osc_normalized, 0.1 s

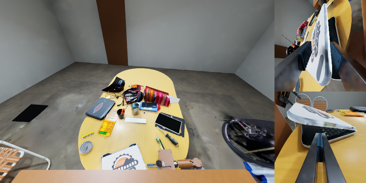R 228 -89 56, 4 93 -36, 100 -4 0, 0. L 114 131 103, 71 -55 -44, -63 -23 -74, 35. Base. Camera 55 -1 820, 78 -1 -63, 0 -100 1

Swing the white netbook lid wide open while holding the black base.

[-0.015, 0.017, -0.007, 0.002, -0.001, 0.006, 1.00, 0.000, 0.000, 0.000, 0.000, 0.000, 0.000, 0.21, 0.000, 0.000, 0.000]
